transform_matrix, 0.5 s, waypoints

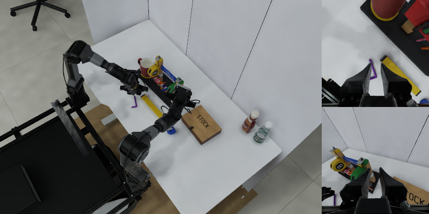R 390 -131 204, 77 53 -37, 51 -85 -14, 22. L 244 86 59, 24 15 -96, 73 -67 7, 24. Camera -151 -672 1291, 31 42 -85, 81 -59 0
right matrix: 0.387 0.513 0.766 0.390 0.080 -0.846 0.527 -0.131 0.918 -0.143 -0.369 0.204; gripper: 0.022
left matrix: 0.636 0.735 0.235 0.244 0.722 -0.675 0.153 0.086 0.271 0.072 -0.960 0.059; gripper: 0.024

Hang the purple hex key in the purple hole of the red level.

right matrix: 0.531 0.346 0.774 0.339 -0.159 -0.856 0.492 -0.061 0.832 -0.385 -0.399 0.237; gripper: 0.023
left matrix: 0.505 0.861 0.062 0.237 0.859 -0.508 0.066 0.096 0.088 0.020 -0.996 0.053; gripper: 0.023
